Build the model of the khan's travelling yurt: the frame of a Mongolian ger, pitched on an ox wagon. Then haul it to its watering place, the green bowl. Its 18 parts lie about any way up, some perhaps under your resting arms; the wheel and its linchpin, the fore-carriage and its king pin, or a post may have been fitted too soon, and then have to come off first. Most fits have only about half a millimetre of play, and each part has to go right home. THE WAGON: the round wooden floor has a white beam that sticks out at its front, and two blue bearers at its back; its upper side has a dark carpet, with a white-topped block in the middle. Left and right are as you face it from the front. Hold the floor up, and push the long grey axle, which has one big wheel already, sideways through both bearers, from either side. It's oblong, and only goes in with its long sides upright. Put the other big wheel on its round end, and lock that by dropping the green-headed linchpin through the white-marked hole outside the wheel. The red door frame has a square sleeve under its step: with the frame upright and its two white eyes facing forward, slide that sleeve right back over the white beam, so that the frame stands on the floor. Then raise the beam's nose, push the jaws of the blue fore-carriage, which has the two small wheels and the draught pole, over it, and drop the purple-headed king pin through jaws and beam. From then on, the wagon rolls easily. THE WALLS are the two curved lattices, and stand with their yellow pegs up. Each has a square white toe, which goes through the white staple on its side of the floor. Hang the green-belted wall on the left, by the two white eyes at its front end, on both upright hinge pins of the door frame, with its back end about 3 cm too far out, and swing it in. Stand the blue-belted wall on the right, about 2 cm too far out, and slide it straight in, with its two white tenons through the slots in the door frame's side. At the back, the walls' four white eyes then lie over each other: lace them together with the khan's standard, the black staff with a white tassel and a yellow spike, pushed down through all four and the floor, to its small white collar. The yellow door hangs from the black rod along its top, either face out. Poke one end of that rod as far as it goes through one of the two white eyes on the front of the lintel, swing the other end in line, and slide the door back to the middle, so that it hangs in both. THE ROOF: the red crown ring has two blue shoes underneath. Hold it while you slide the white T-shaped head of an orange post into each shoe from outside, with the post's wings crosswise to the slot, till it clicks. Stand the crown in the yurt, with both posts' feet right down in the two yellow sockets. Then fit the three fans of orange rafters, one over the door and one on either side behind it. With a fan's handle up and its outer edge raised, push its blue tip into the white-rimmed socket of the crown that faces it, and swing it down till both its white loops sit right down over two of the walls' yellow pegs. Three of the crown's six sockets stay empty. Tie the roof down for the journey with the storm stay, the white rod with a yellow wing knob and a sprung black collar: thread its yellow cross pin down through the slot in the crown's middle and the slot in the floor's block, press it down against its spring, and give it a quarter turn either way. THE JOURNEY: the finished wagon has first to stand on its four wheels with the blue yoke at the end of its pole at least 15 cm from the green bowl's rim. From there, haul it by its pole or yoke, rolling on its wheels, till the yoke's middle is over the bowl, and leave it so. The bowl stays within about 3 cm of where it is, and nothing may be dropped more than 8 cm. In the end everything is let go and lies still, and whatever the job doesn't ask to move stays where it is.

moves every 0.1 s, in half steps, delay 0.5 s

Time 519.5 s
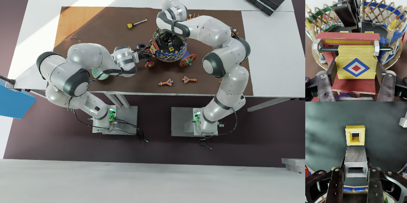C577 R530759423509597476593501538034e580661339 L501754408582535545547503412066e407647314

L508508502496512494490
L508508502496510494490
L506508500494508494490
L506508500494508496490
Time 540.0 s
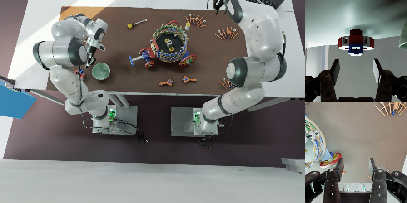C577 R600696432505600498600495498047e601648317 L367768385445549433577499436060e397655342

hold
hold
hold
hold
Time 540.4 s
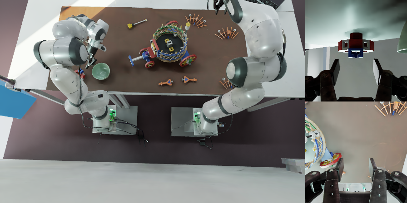C577 R600696432505600498600495498047e601648317 L368769386444550434576500435060e397655343

hold
hold
hold
hold
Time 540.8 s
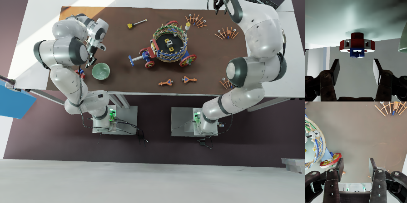C577 R600696432505600498600495498047e601648317 L367769386444550434577500436060e397655343

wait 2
L490508484
L482516476
L477522468
L475524465
L479518474
L480512476
L480510480
L480510480
L478510478
L478508476
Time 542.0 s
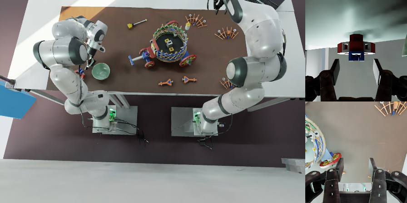C577 R600696432505600498600495498047e601648317 L365772383445549432577499436060e396655343

L478508476
L482504480
L486500484
L488498488
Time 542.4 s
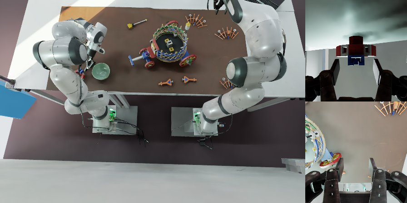C577 R600696432505600498600495498047e601648317 L364773381445549432577498436060e396655343

L490496490
L492496490
L494496492
L498496496
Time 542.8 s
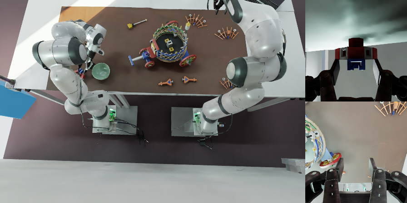C577 R600696432505600498600495498047e601648317 L363775380445549432577498436060e396655342

hold
hold
L502502504
L502504502
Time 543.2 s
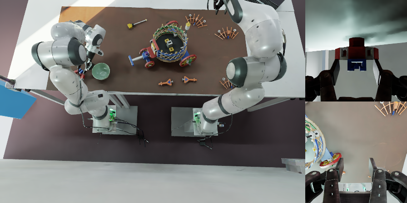C577 R600696432505600498600495498047e601648317 L361774378445550433577499436060e396654341

L500504502
hold
hold
L500504502
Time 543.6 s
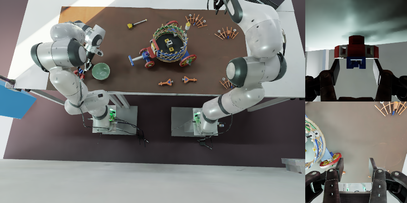C577 R600696432505600498600495498047e601648317 L361774378444550434576500435060e396654339

L500504502
L500504502498500500460
L500504502498500500460
L500504502500500500460
L500502504500500500460
L502500504500498500469
L502500504500498500469
L502500504500498500469
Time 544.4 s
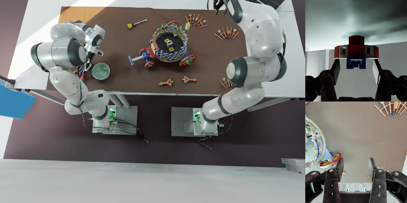C577 R600696432505600498600495498047e601648317 L361774378444550434576500435041e396654339

hold
hold
hold
hold
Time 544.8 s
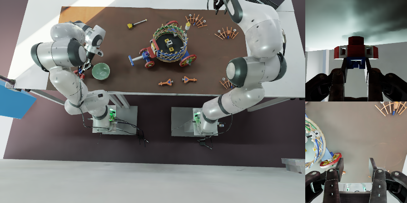C577 R600696432505600498600495498047e601648317 L361774378444550434576499435031e396654340

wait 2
L514460502504498496490
L528420503508498494490
L558390505514498488490
L584368502520498482490
L610364500526500477490
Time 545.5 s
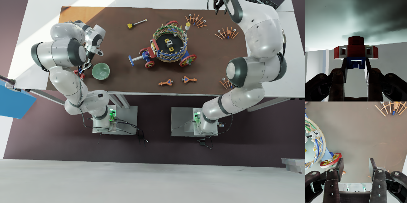C577 R600696432505600498600495498047e601648317 L361774379444550434576499436031e396654340

L624368498531500475490
L630378497533500473490
L632388497533500471490
L632398497533500471490
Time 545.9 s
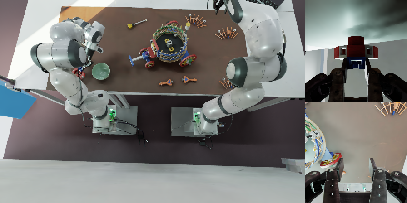C577 R600696432505600498600495498047e601648317 L367766382449556435579500438031e398652334

L634404497533500471490
L620416494529500473490
L606428492526500477490
L594436490524500478490
